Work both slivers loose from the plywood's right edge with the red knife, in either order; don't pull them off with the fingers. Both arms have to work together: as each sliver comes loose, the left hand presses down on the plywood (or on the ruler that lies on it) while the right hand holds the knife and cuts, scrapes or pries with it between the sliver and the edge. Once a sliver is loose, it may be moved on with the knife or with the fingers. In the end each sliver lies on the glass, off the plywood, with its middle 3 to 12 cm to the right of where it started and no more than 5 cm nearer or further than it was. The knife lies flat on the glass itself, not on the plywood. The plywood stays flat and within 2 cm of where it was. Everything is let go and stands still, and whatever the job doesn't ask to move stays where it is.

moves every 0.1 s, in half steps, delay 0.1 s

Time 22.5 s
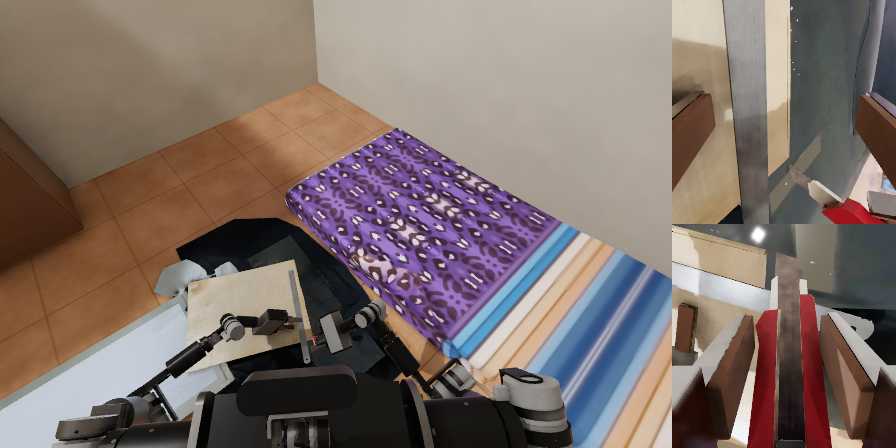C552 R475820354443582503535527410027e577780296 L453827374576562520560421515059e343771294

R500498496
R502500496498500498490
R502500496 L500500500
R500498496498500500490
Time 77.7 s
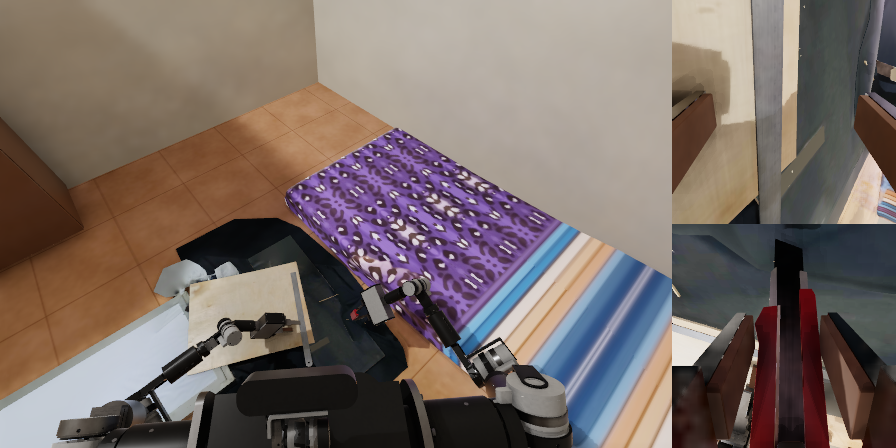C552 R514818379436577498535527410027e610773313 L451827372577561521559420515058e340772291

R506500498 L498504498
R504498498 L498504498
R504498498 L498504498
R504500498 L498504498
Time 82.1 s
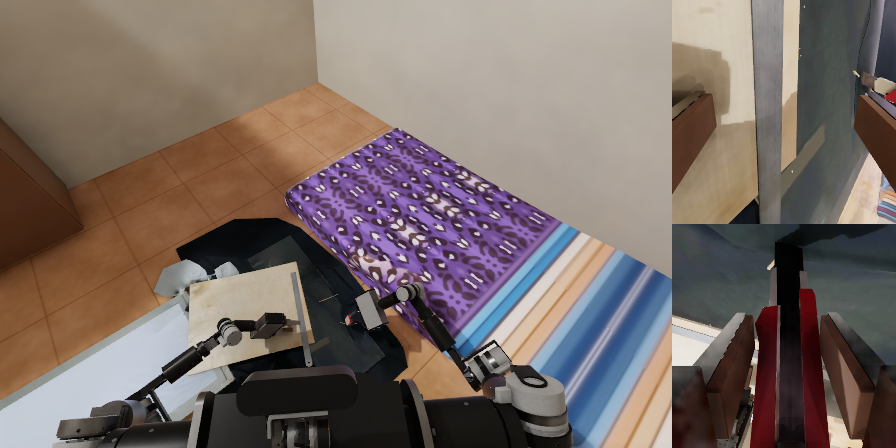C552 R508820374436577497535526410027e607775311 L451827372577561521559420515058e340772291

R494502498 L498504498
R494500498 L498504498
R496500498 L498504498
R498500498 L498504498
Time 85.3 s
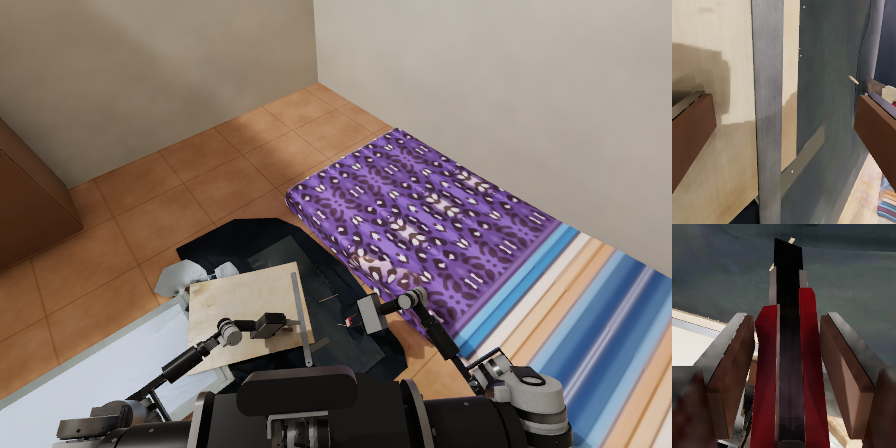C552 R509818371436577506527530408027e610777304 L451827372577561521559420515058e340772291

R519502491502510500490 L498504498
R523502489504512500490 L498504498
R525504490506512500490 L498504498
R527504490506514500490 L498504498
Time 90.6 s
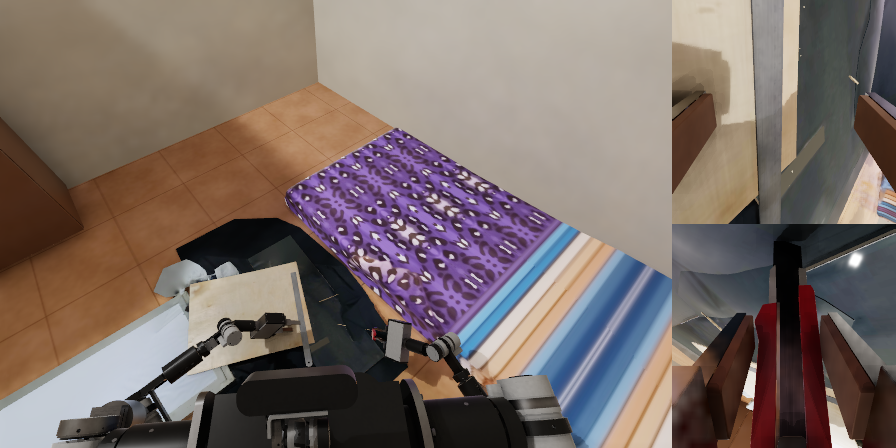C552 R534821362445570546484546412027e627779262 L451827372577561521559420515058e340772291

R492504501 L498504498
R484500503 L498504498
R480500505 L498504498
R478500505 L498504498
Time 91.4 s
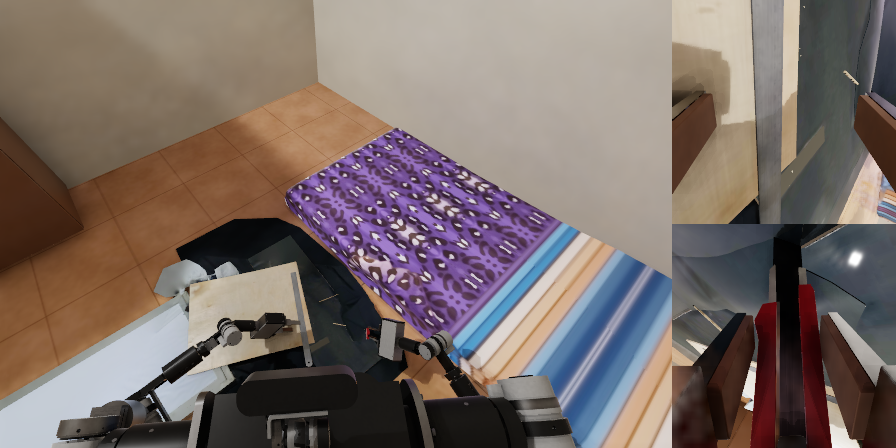C552 R528822363445570546485546412027e622781264 L451827372577561521559420515058e340772291

R486500503 L498504498
R486500501 L498504498
R488500501 L498504498
R488500501 L498504498
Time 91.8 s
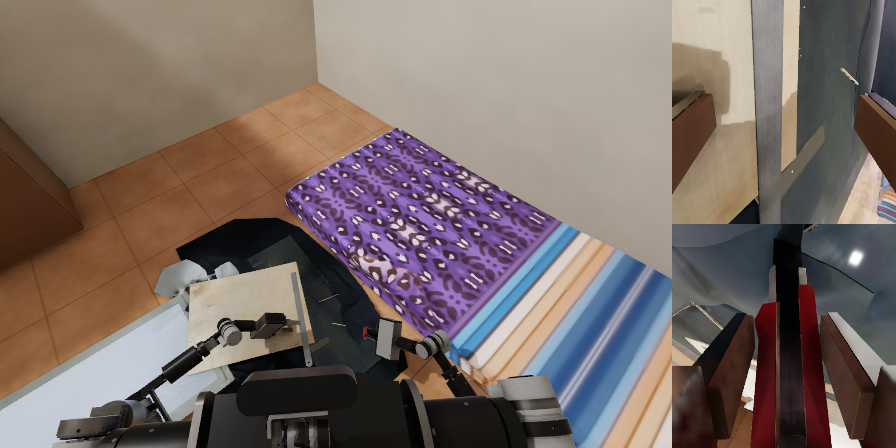C552 R525822364445570546485546412027e619782264 L451827372577561521559420515058e340772291

R490500501 L498504498
R492500501 L498504498
R492500501 L498504498
R492500501 L498504498
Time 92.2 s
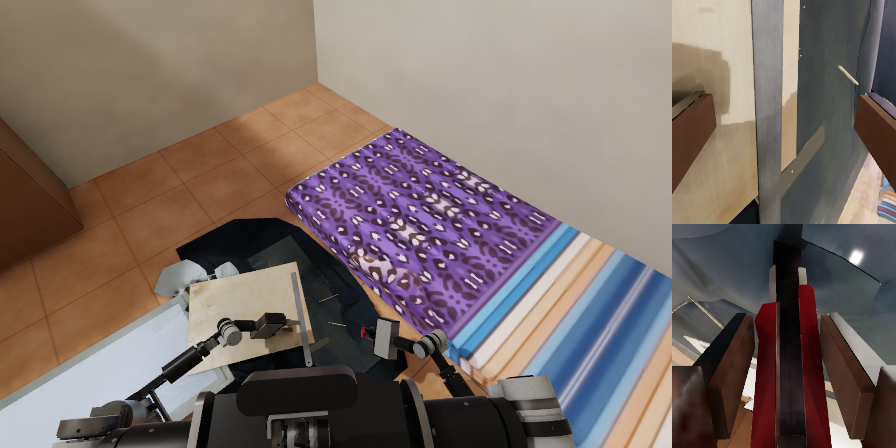C552 R523822364445570546485546412027e618782265 L451827372577561521559420515058e340772291

R492500501 L498504498
R492500501 L498504498
R494500502 L498504498
R496502500 L498504498
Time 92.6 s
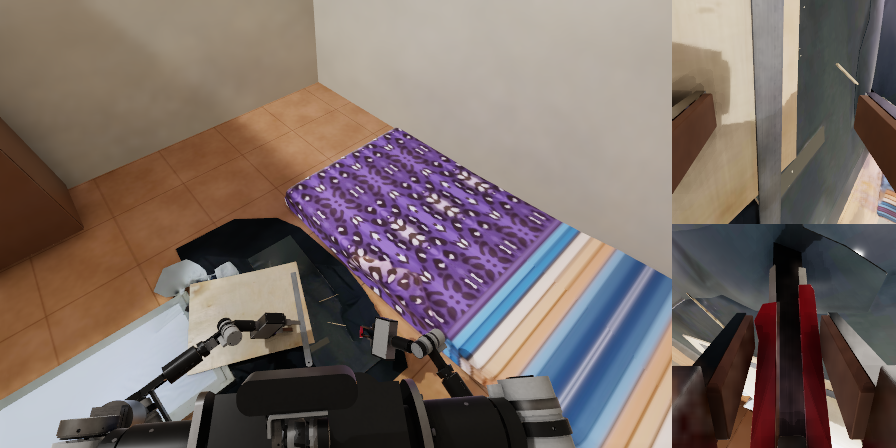C552 R522822365445570546485546412027e616783266 L451827372577561521559420515058e340772291

R496502500 L498504498
R496500500 L498504498
R496500500 L498504498
R496500502 L498504498
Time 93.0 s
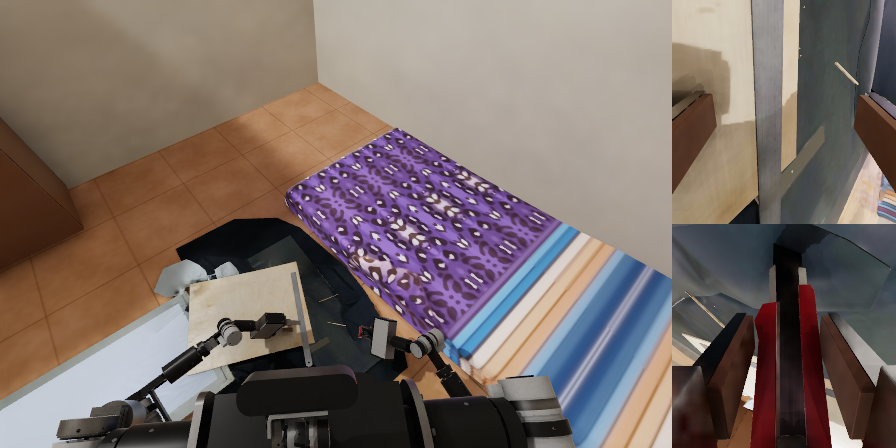C552 R521822365445570546485546412027e615783266 L451827372577561521559420515058e340772291

R494500502 L498504498
R494500500 L498504498
R496500500 L498504498
R496502502 L498504498
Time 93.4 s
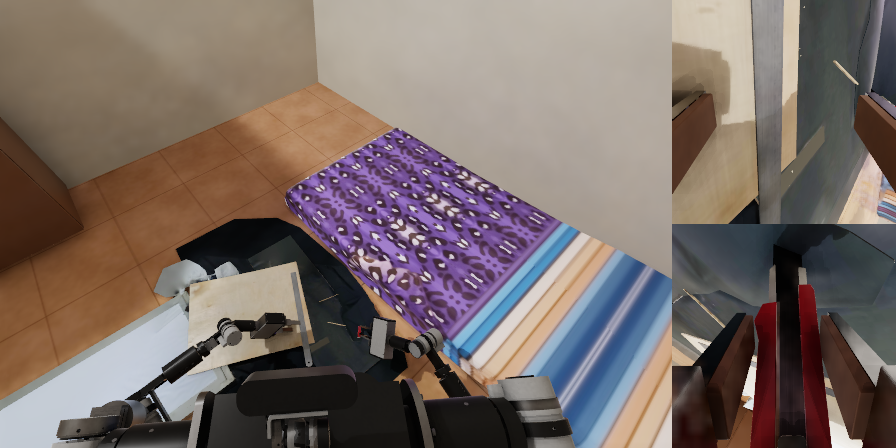C552 R520822365445570546485546412027e614783266 L451827372577561521559420515058e340772291

R496500502 L498504498
R496500500 L498504498
L498504498
L498504498
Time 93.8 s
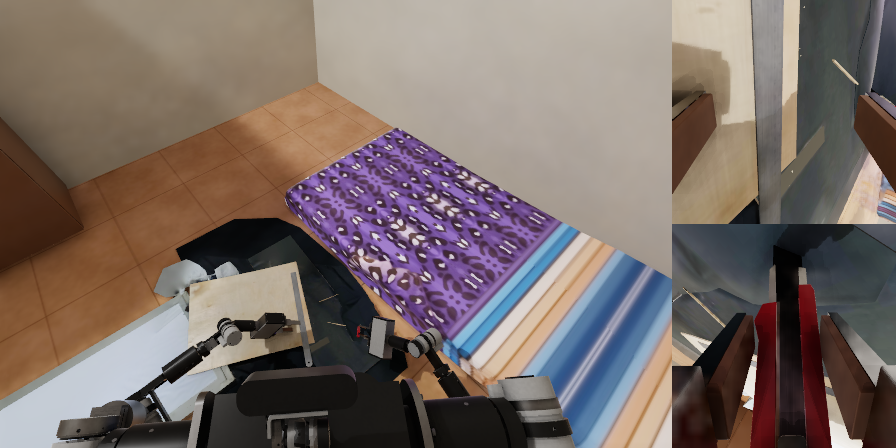C552 R519822365445570546485546412027e614783267 L451827372577561521559420515058e340772291

L498504498
L498504498
L498504498
L498504498
L498504498
L498504498
L498504498
L498504498
L498504498
L498504498
L498504498
R490500501 L498504498
R480500505 L498504498
R476500504 L498504498
R476500504 L498504498
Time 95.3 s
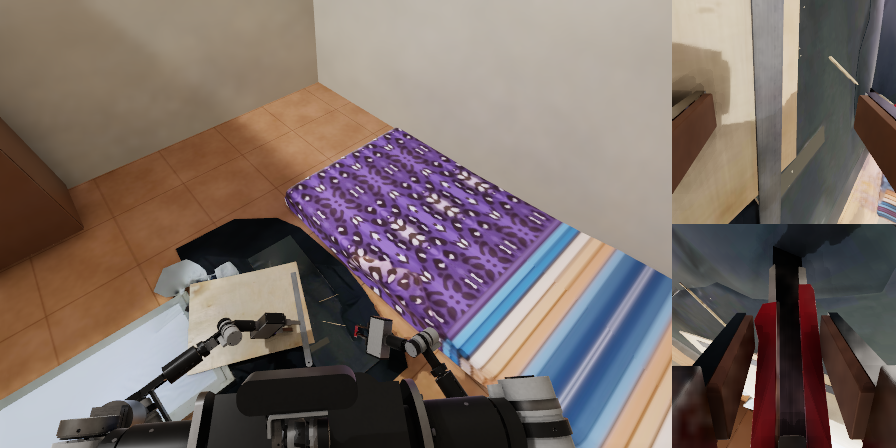C552 R516822366445570546484546412027e611784267 L451827372577561521559420515058e340772291

R486500503 L498504498
R488500501 L498504498
R484500503 L498504498
R486500503 L498504498
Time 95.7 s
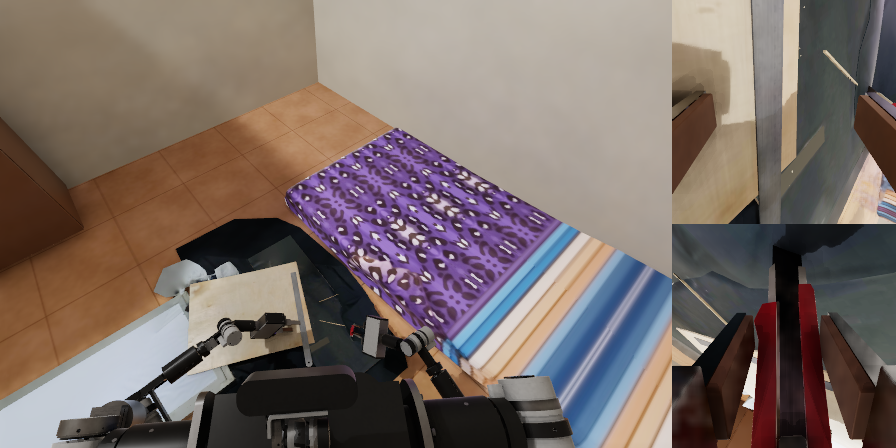C552 R513822366445570546484546412027e608784268 L451827372577561521559420515058e340772291

R488500503 L498504498
R486500503 L498504498
R486500501 L498504498
R490500501 L498504498
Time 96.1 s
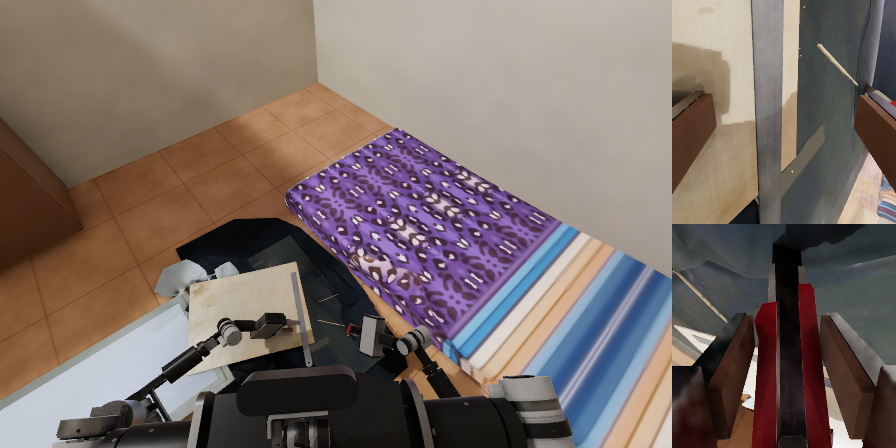C552 R510822367445570546484546412027e606784269 L451827372577561521559420515058e340772291

R492500501 L498504498
R490500501 L498504498
R490500501 L498504498
R492500501 L498504498
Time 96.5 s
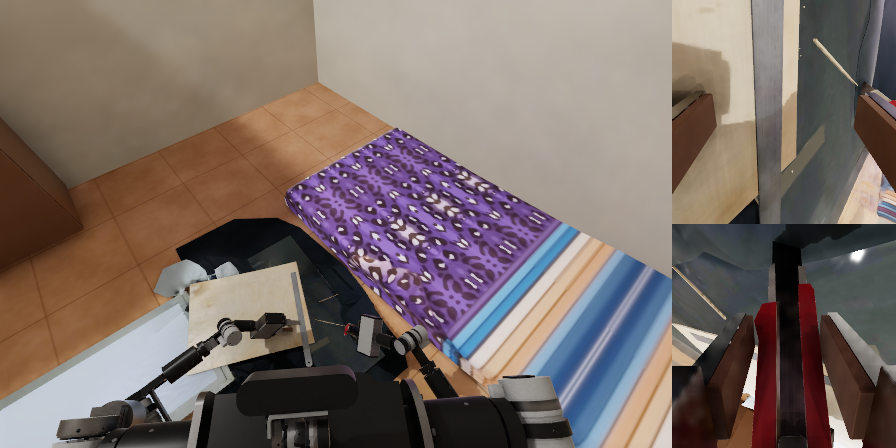C552 R508822367445570546484546412027e604785270 L451827372577561521559420515058e340772291

R492500501 L498504498
R494500502 L498504498
R502488500 L498504498
R506476498 L498504498
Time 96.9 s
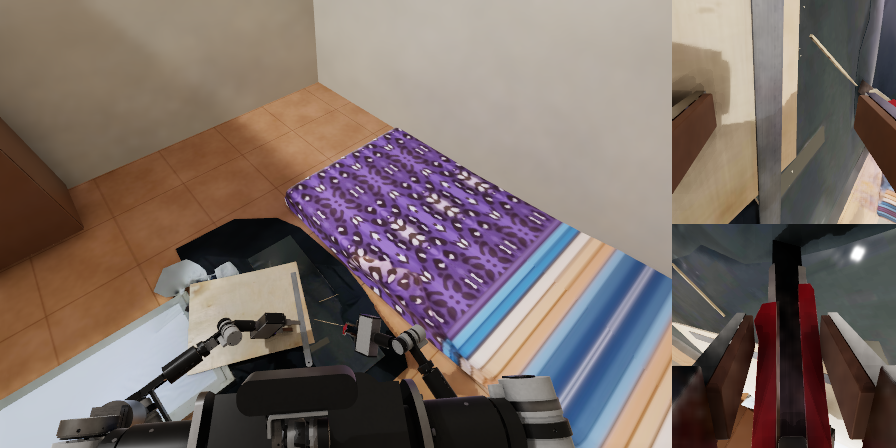C552 R506822367445570546484545412027e602785270 L451827372577561521559420515058e340772291

R504480500 L498504498
R502492502 L498504498
L498504498
L500504498
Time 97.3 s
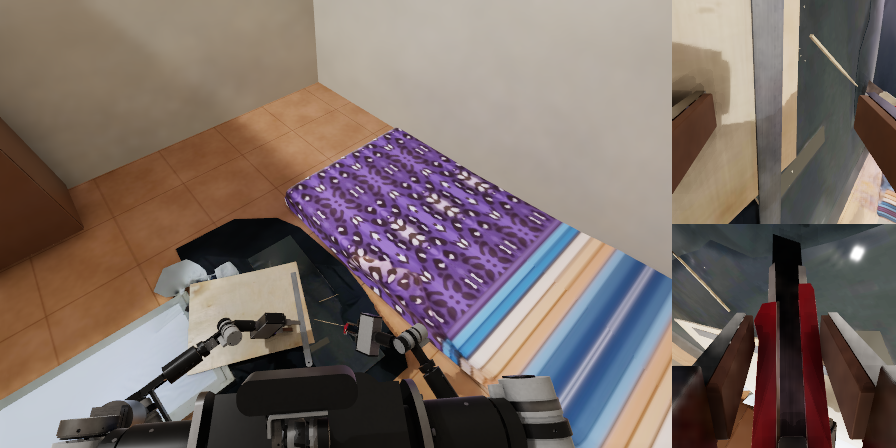C552 R507819367445570546484545412027e603785271 L451827372577561521559420515058e340772291

L498504498
L498504498
L498504498
L498504498
L498504498
L498504498
L498504498
L498504498
L498504498
L498504498
R497500512500496500490 L498504498
R495500524500492498490 L498504498
R496500528502490496490 L498504498
R496500528502490496490 L498504498
R496500528500492496490 L498504498
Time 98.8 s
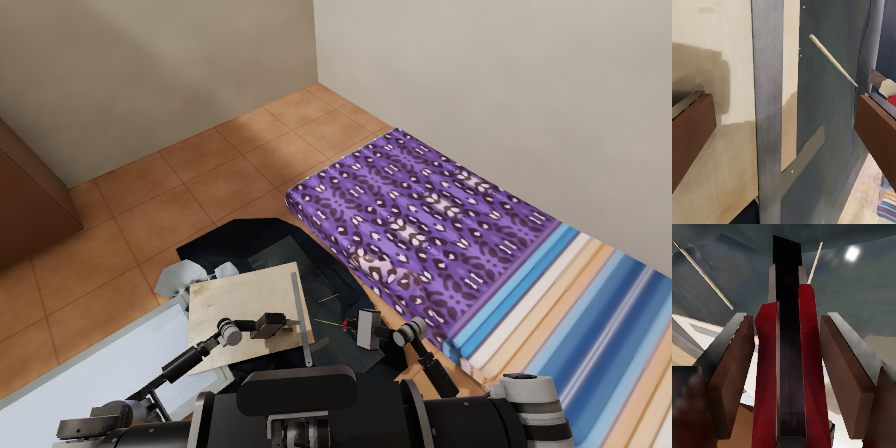C552 R506819372443570543491546412027e603784278 L451827372577561521559420515058e340772291

R497500520500494496490 L498504498
R497500520500492498490 L498504498
R494500526500492498490 L498504498
R496500530500492496490 L498504498
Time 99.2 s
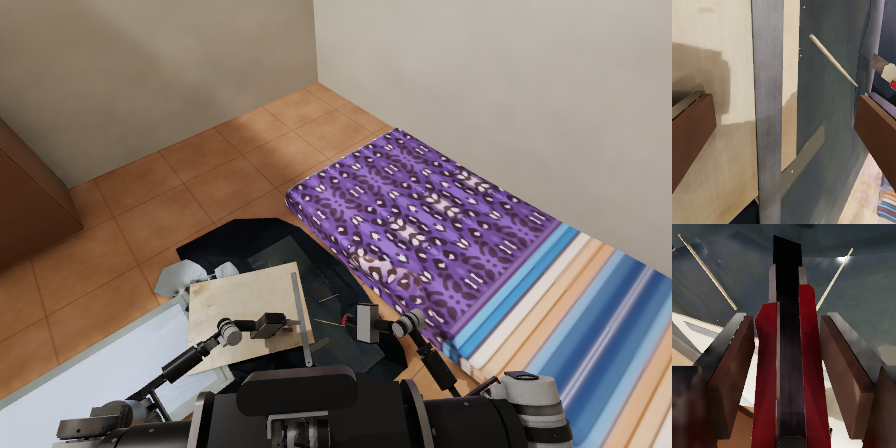C552 R505819377443572540497547412027e603783285 L451827372577561521559420515058e340772291

R494498528500490496490 L498504498
R494498528500490496490 L498504498
R497500520500494496490 L498504498
R497500520500494496490 L498504498
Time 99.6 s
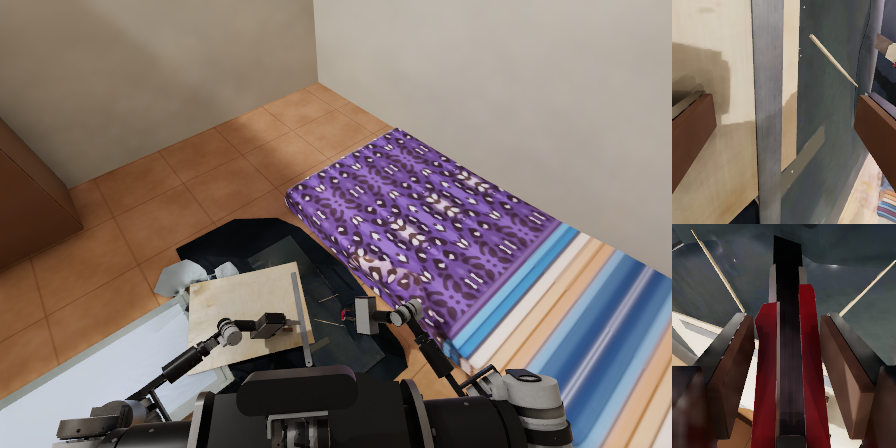C552 R504819382442573536504547412027e602781294 L451827372577561521559420515058e340772291

R496500526500492496490 L498504498
R496498528500490498490 L498504498
R494498528500490498490 L498504498
R496500528500492496490 L498504498
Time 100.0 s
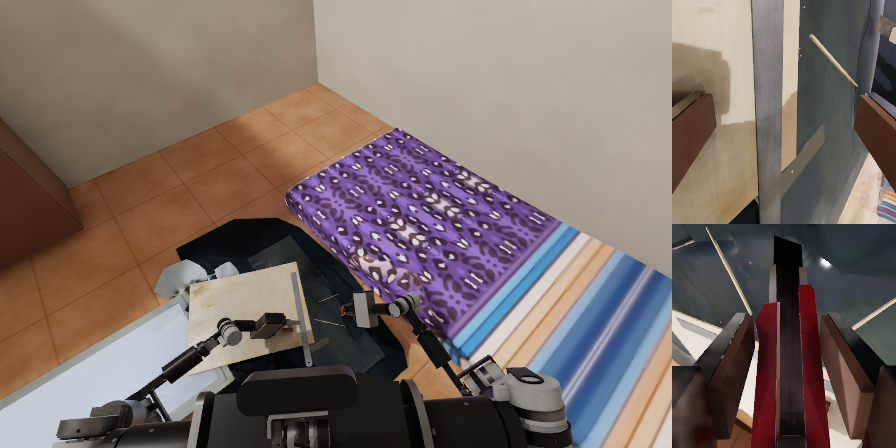C552 R504819387442575532511547412027e601779301 L451827372577561521559420515058e340772291

R497500520500494496490 L498504498
R497500520500494496490 L498504498
R494500526500492496490 L498504498
R494498526500492498490 L498504498
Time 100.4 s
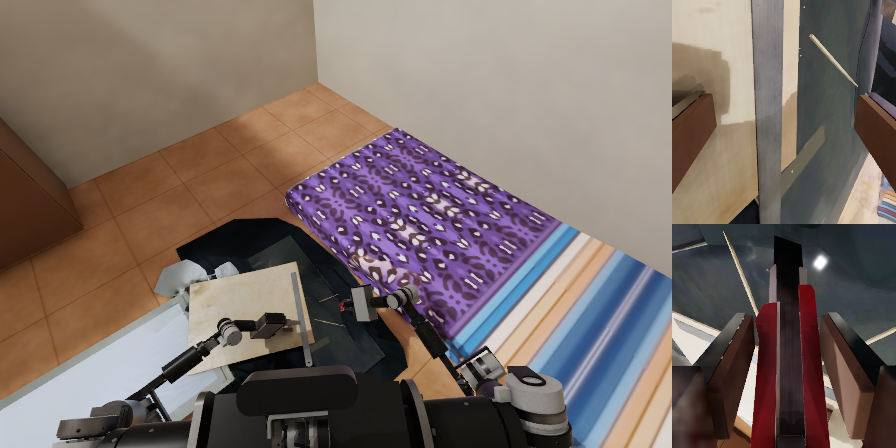C552 R503819392443577529517546413027e600777307 L451827372577561521559420515058e340772291

R496498524500492498490 L498504498
R497500522500492496490 L498504498
R495500520500494496490 L498504498
R497500514500496498490 L498504498
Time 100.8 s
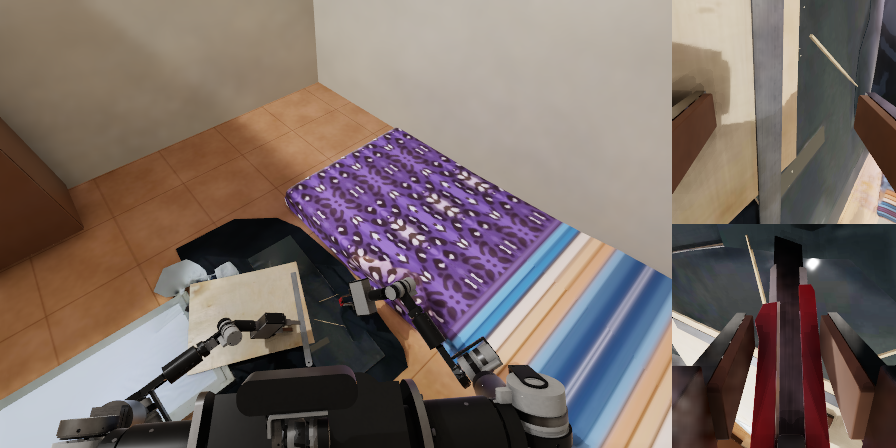C552 R502819397443578526524546414027e598774313 L451827372577561521559420515058e340772291

R497500512500496500490 L498504498
R497500514500494498490 L498504498
R497500514 L498504498
R497498512500496498490 L498504498
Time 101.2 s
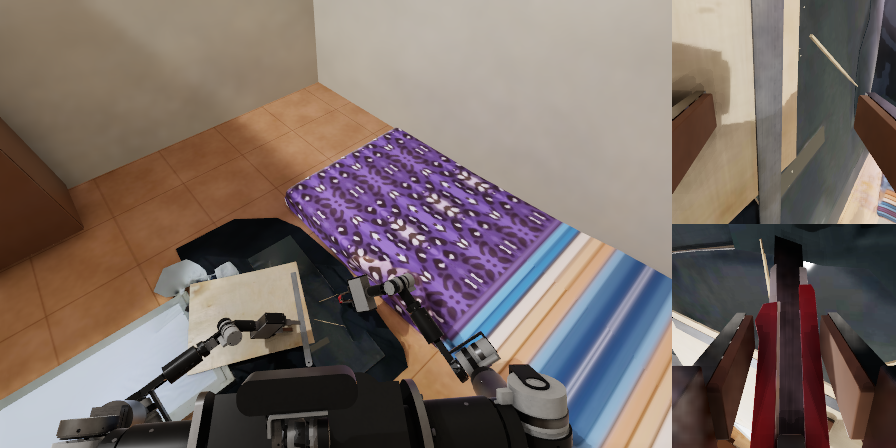C552 R502819400443578524527546415027e597772317 L451827372577561521559420515058e340772291

R499500510 L498504498
R499500510500498500490 L498504498
R498500508500496500490 L498504498
R498500508 L498504498
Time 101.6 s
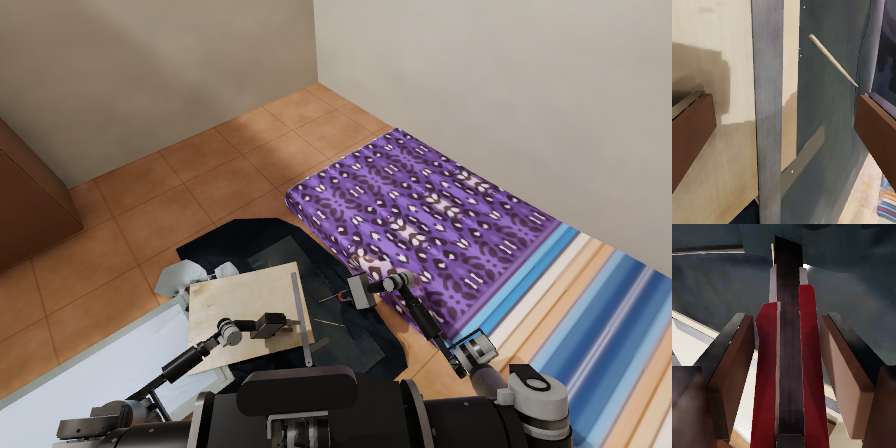C552 R501819402443579522530545416027e596771320 L451827372577561521559420515058e340772291

R500500506500498498490 L498504498
R500500506 L498504498
R498500506 L498504498
R498500504500498500490 L498504498
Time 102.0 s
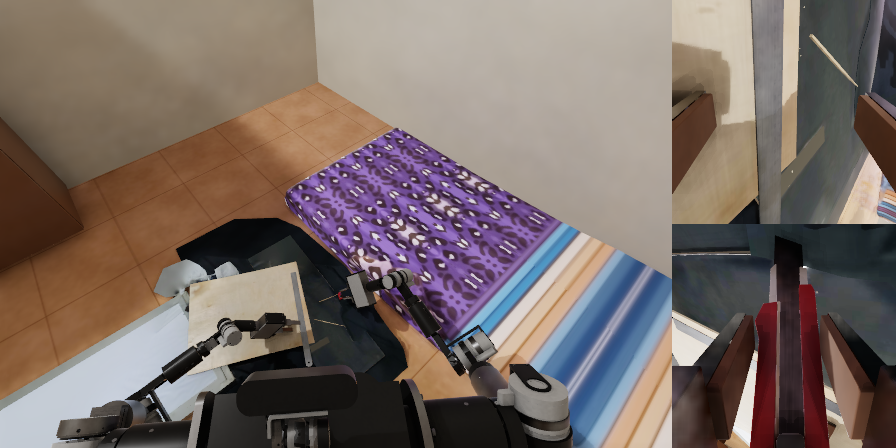C552 R501819404443579522531545417027e595770321 L451827372577561521559420515058e340772291

R500500504 L498504498
R500500504500498498490 L498504498
R498500504 L498504498
R498500506 L498504498
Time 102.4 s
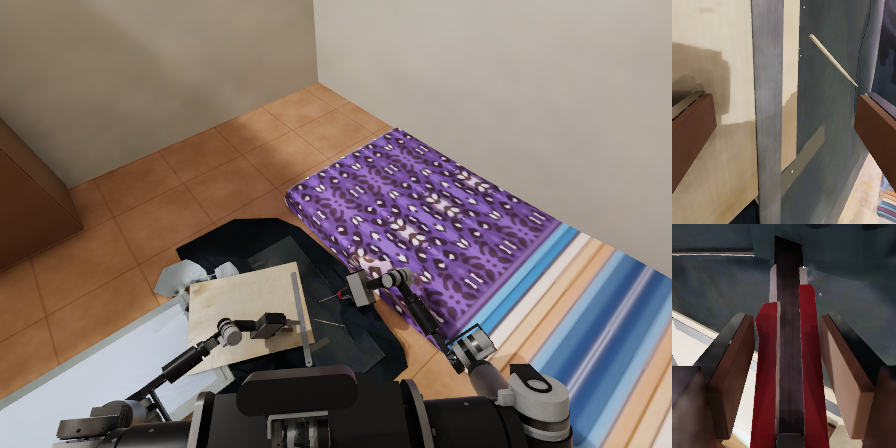C552 R501819405443580521533545417027e595769322 L451827372577561521559420515058e340772291

R500502504 L498504498
R500500504500498500490 L498504498
R500500504 L498504498
R500500504500498498490 L498504498
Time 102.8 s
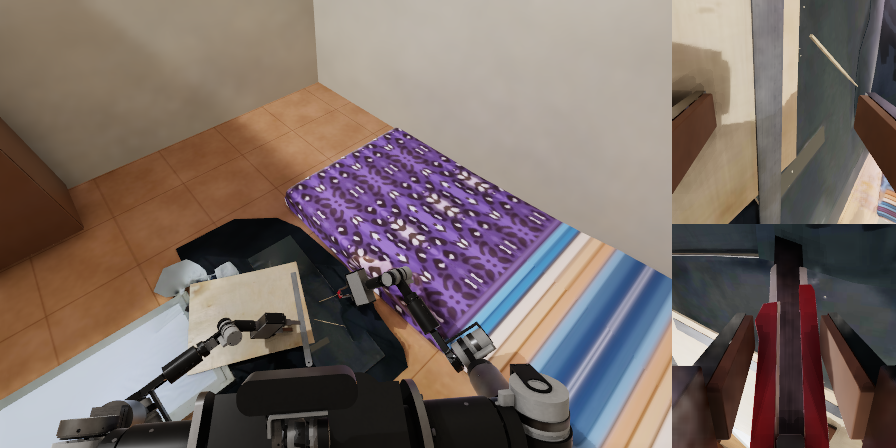C552 R501819406443580521534545417027e594769323 L451827372577561521559420515058e340772291

R498500504 L498504498
L498504498
L498504498
L498504498
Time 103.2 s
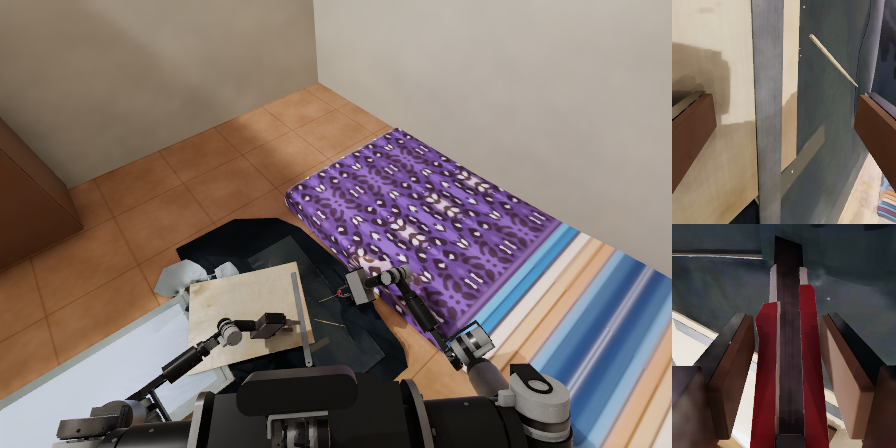C552 R500819406444580520535545418027e593768324 L451827372577561521559420515058e340772291

L498504498
L498504498
L498504498
L498504498
L498504498
L498504498
L498504498
L498504498
L498504498
L498504498
L498504498
R502506500502498500490 L498504498
R504512500 L498504498
R502512500 L498504498
R500510500 L498504498
R492506496 L498504498
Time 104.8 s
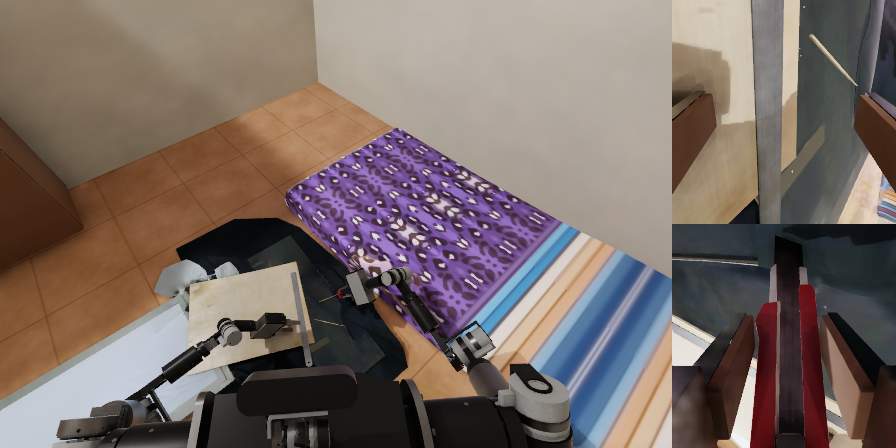C552 R501821407444580520535546418027e593768324 L451827372577561521559420515058e340772291

R484502493 L498504498
R482500493 L498504498
R483500491 L498504498
R488500495 L498504498
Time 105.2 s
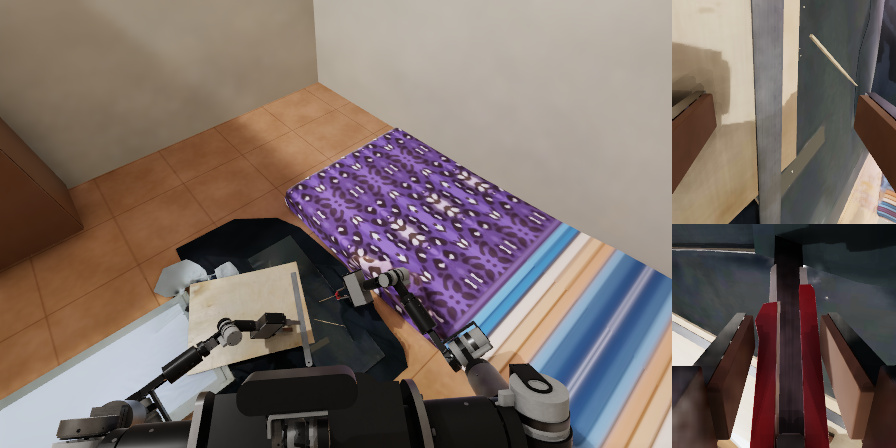C552 R498821405444580520535546418027e592769324 L451827372577561521559420515058e340772291

R488500495 L498504498
R486500493 L498504498
R490500495 L498504498
R490500495 L498504498
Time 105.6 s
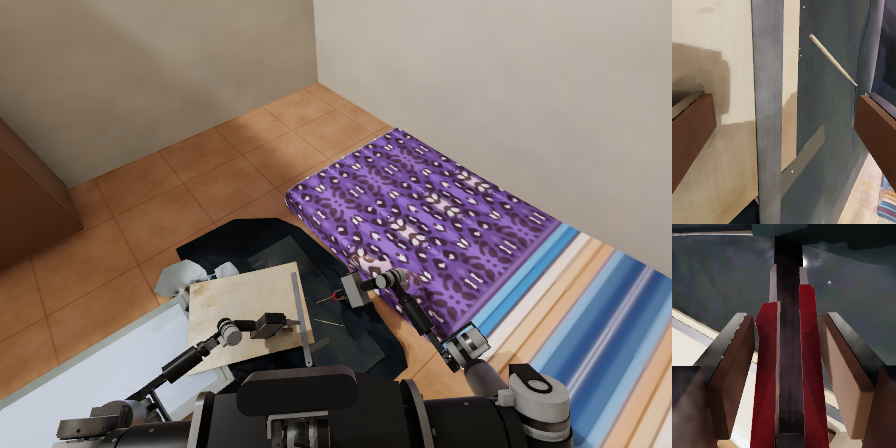C552 R495821404444580520535546418027e590769323 L451827372577561521559420515058e340772291

R488500495 L498504498
R488500495 L498504498
R492500498 L498504498
R494500498 L498504498
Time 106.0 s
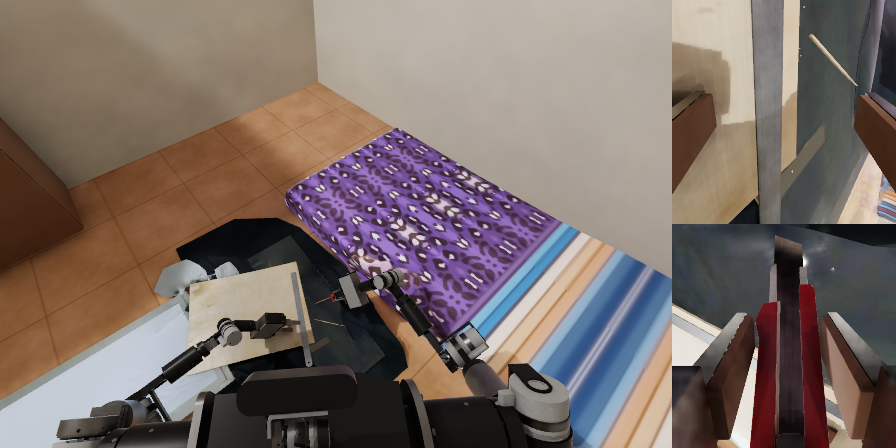C552 R493821403444580520535546418027e589769323 L451827372577561521559420515058e340772291

R492500496 L498504498
R492500496 L498504498
R492500496 L498504498
R494500498 L498504498
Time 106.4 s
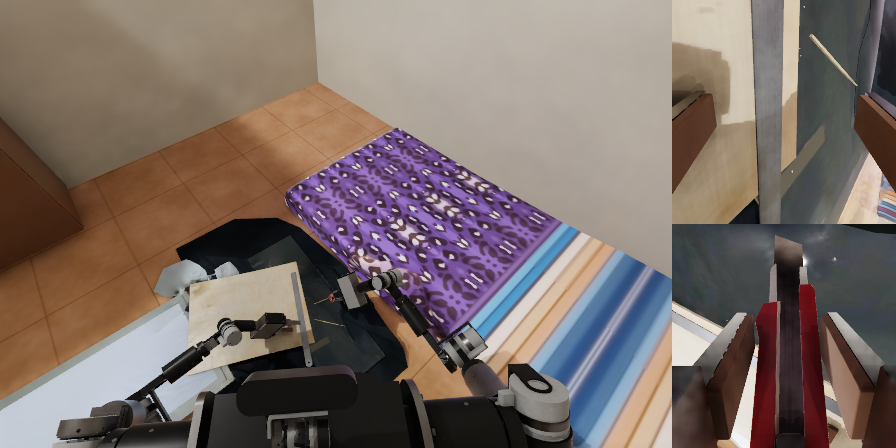C552 R492821403444580520535546418027e588769323 L451827372577561521559420515058e340772291

R500488500 L498504498
R504476500 L498504498
R504482502 L498504498
R502496502 L498504498
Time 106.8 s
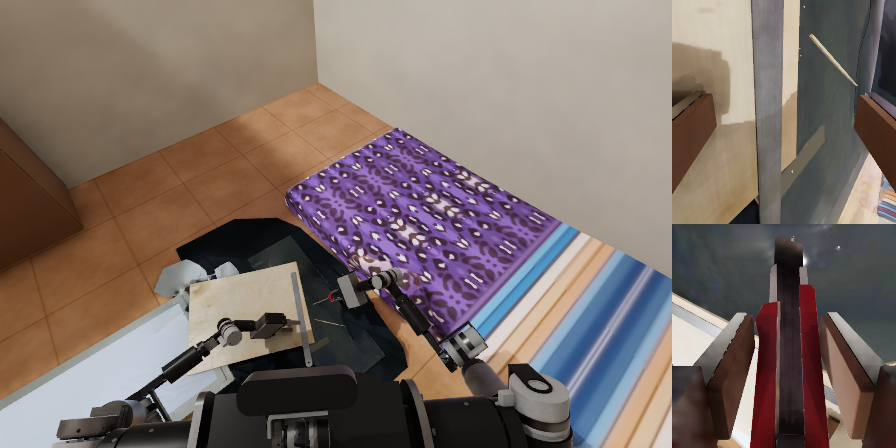C552 R492819402444580520536546418027e588769323 L451827372577561521559420515058e340772291

L498504498
L498504498
L498504498
L498504498
L498504498
L498504498
L498504498
L498504498
L498504498
L498504498
L498504498
L498504498
R500488500 L498496498
R500476500 L498488498
R500470502 L500482498
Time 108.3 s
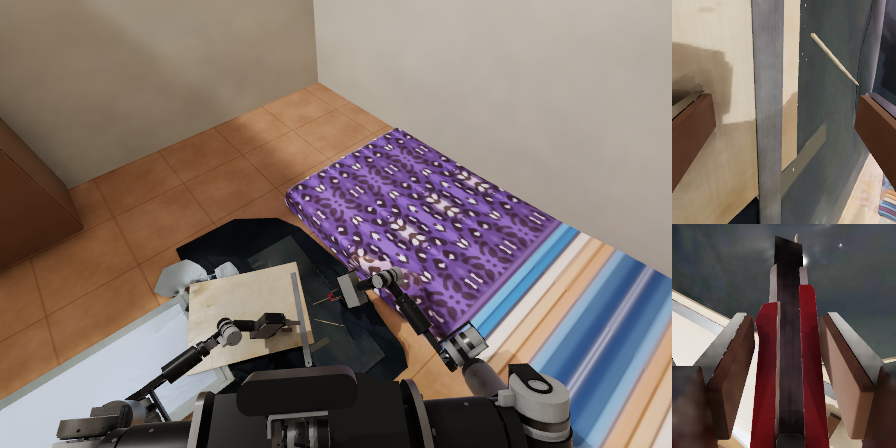C552 R492817402444580520535545418027e589768324 L451826371576561521559421515059e340772291

R500470502 L502480500
R500472500 L500480500
R500472500 L500480500
R500472502 L500480500
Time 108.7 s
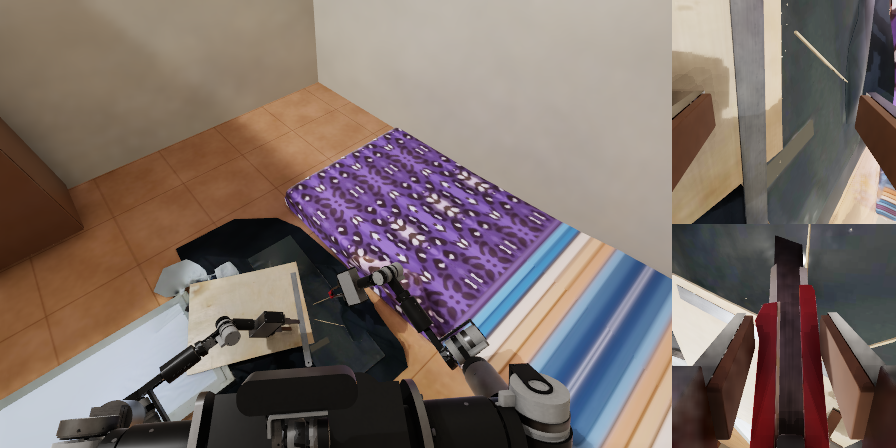C552 R492811402444580520535545418027e589767325 L451822371576561520559421515059e339771291

R500472502 L500480500
R500482500 L500488500
R500494502
hold
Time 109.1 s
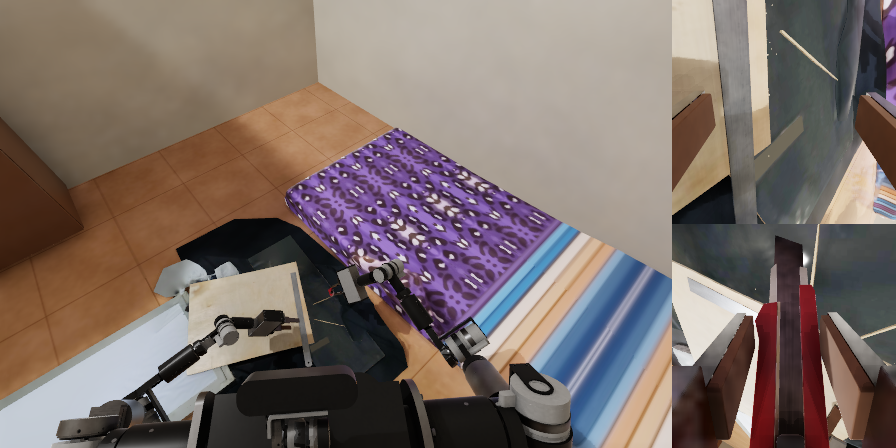C552 R492806402444580520535546418027e589767326 L451819371576561520559421514059e339771291

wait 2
R500500498e502502496
R500502496504496500490e504504494
R500506494506492500490e504506492
R502508492508490499490e505508490
R503508490510488499490e507508488
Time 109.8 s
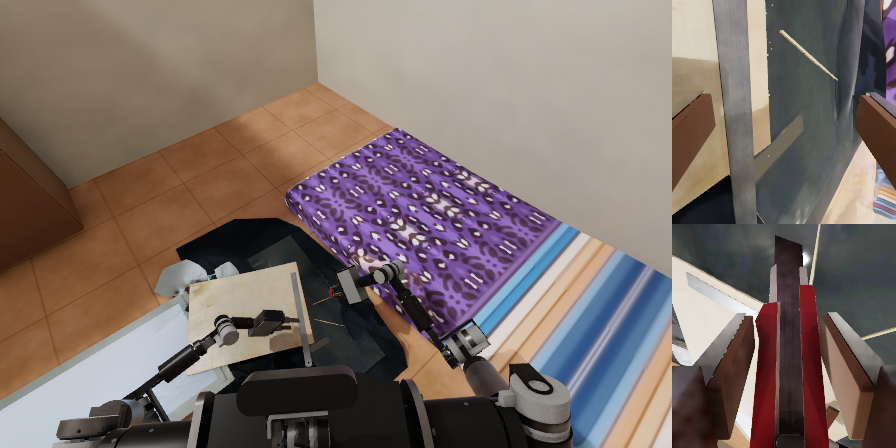C552 R492807402443579521539548421027e590767325 L451819371576561520559421515059e339771291

R503510486510484499490e509510487
R505514482512480497490e509510485
R505514480516478497490e511512481
R503516478518476497490e513514479
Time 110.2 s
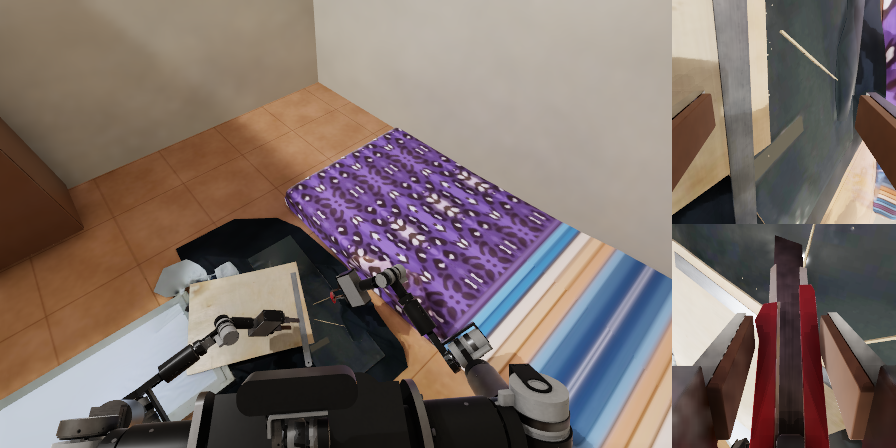C552 R493809399441578521549555432027e592769322 L451819371576561520559421515059e339771291

R505518476518474497490e513514477
R506518474520472497490e516514475
R506518472522470497490e516516473
R508520470524468496490e518516471
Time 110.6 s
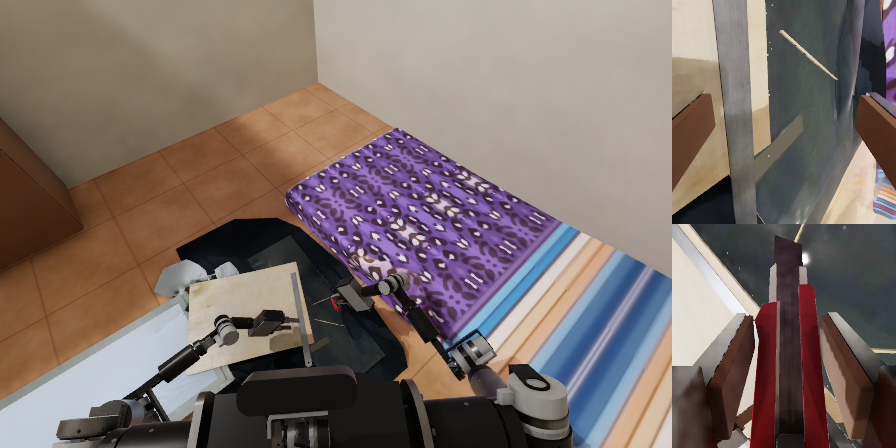C552 R493813394439576520563563454027e595772317 L451819371576561520559421515059e339771291

R508520468526468496490e518516469
R508518466526468498490e518516467
R508518464526466496490e518516467
R508520464528466496490e518514467
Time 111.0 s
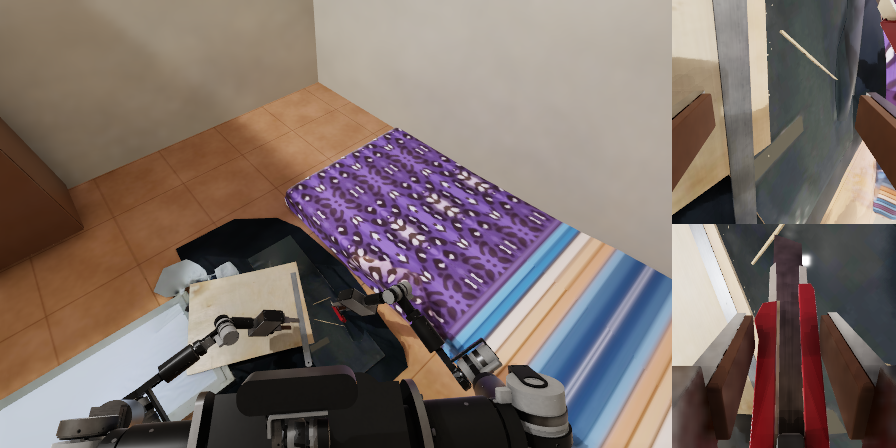C552 R495816387436574520573567485027e599776311 L451819371576561520559421515059e339771291

R506518462528466496490e520514463
R508518460528466496490e520514463
R508516462530466496490e520512461
R508516460532466496490e520512461
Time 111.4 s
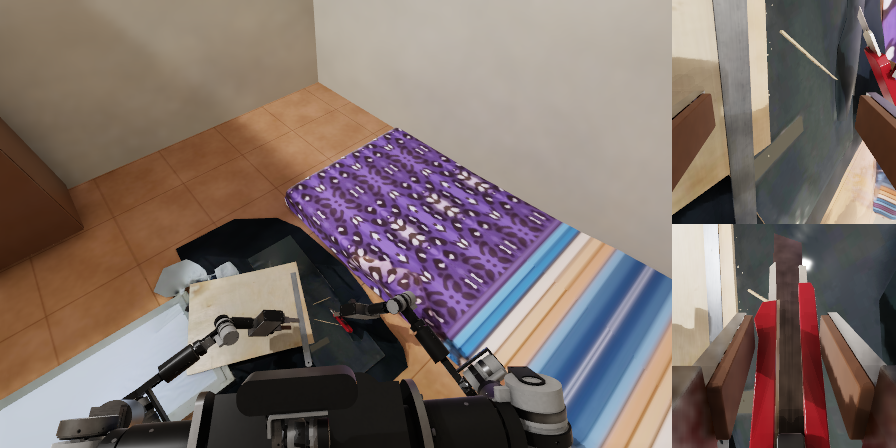C552 R497820379433572519574564520027e603778303 L451819371576561520559421515059e339771291

R509516458530466496490e520510461
R509514458530468496490e520510463
R508512460530468498490e520508463
R508512460530468496490e518508463
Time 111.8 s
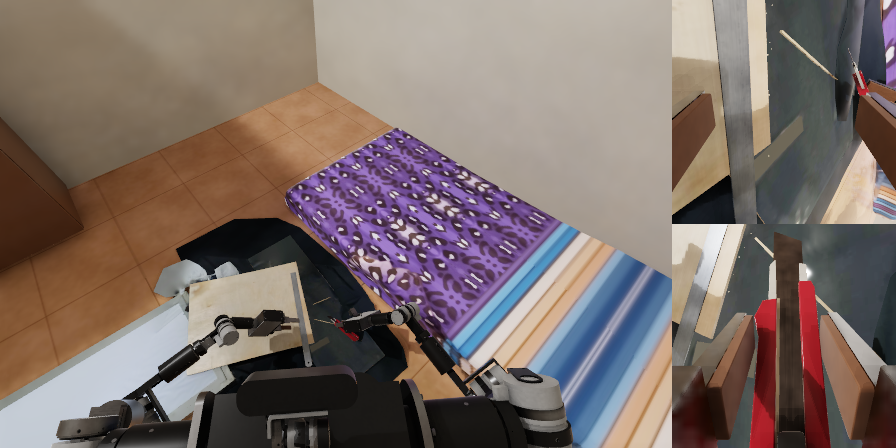C552 R498823371430569518566553553027e607781295 L451819371576561520559421515059e339771291

R508510462530472496490e518506465
R506510462528472498490e518506465
R506510462526472496490e516504467
R508508464526474496490e516504469
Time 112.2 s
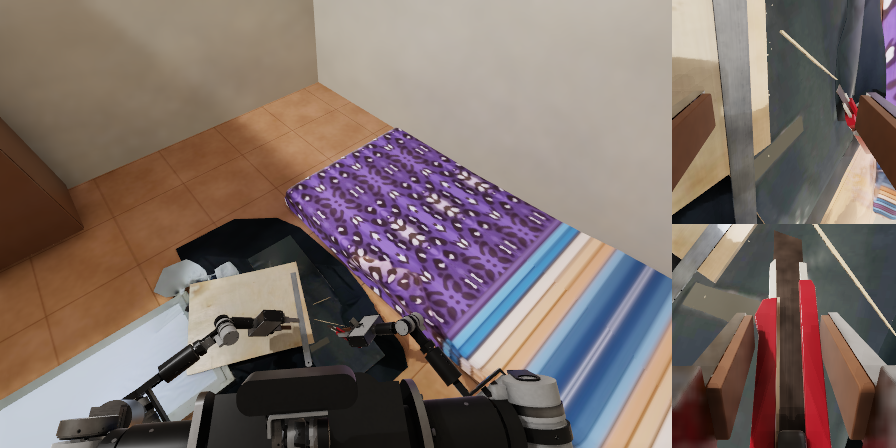C552 R500825363428567518553536577027e611782288 L451819371576561520559421515059e339771291

R508506466526476498490e518502469
R506504468524478498490e516502471
R506504470522480497490e512502475
R506504474520482497490e511500477
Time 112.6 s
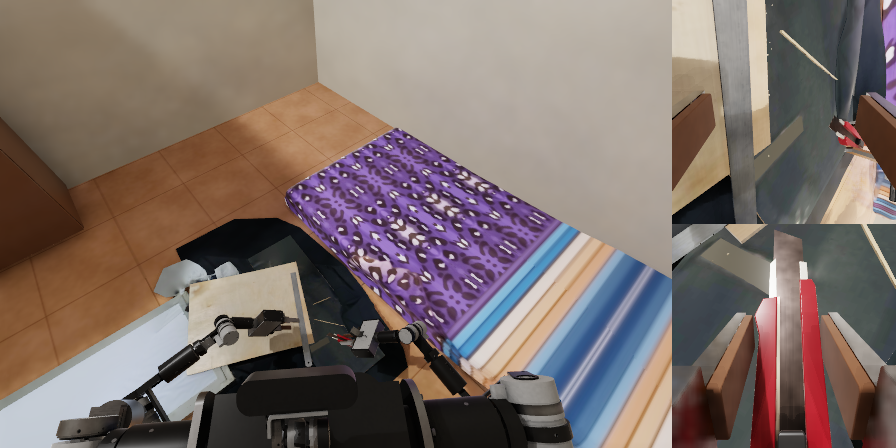C552 R501826356426565518538518591027e614782282 L451819371576561520559421515059e339771291

R505504476516484499490e511500479
R503502478514486499490e509500483
R503502482514488499490e507500484
R503502486510490499490e507500486
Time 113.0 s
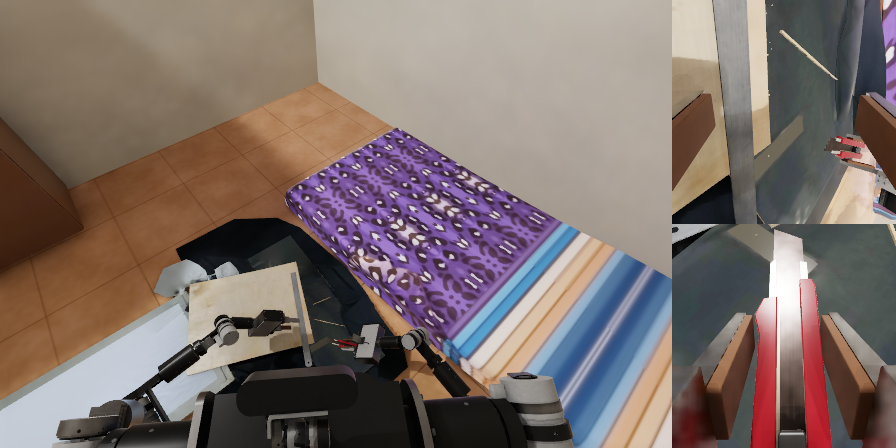C552 R502826352425564517527506596027e616782278 L451819371576561520559421515059e339771291

R503502490506494498490e504500492
R500500494e502500494
Re502500496
hold
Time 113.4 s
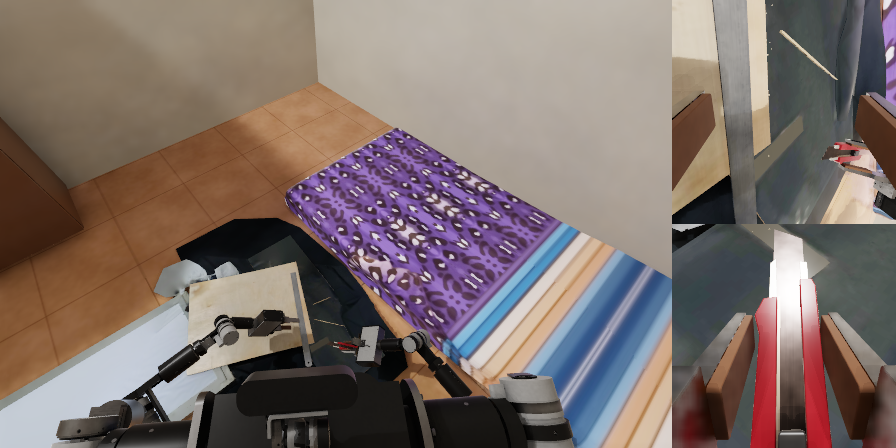C552 R502827350425564517523502597027e617782276 L451819371576561520559421515059e339771291

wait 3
R500506500
R500510500
R500512500
R500512500
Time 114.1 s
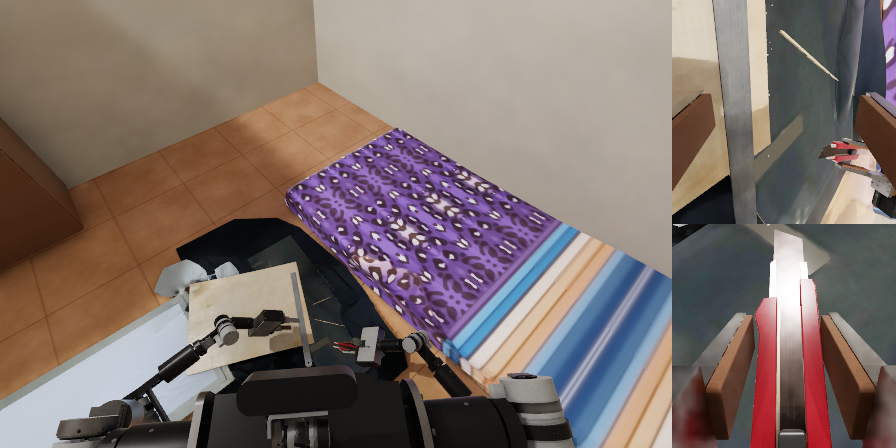C552 R502828350425564517524501597027e617782276 L451819371576561520559421515059e339771291

R500510498
R500508498
R500508500
R500508500
